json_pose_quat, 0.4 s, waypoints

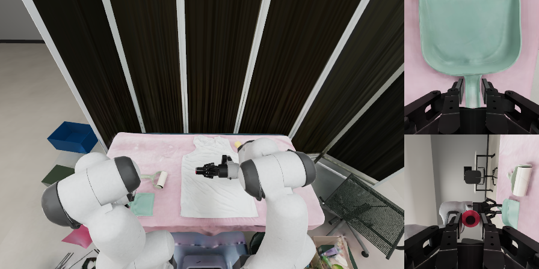R 421 52 205, -4 100 0, 0 0 -100, 26. L 292 459 41, 0 1 -100, -100 -5 0, 27. Camera -129 33 1085, 69 1 -73, 3 -100 1
{"right": {"position": [0.421, 0.052, 0.205], "rotation": [0.705, -0.709, -0.014, 0.012], "gripper": 0.026}, "left": {"position": [0.292, 0.459, 0.041], "rotation": [0.004, -0.724, 0.689, 0.003], "gripper": 0.027}}

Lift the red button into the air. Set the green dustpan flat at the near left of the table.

{"right": {"position": [0.420, 0.052, 0.206], "rotation": [0.706, -0.708, -0.013, 0.015], "gripper": 0.000}, "left": {"rotation": [0.005, -0.724, 0.689, 0.003], "gripper": 0.047}}
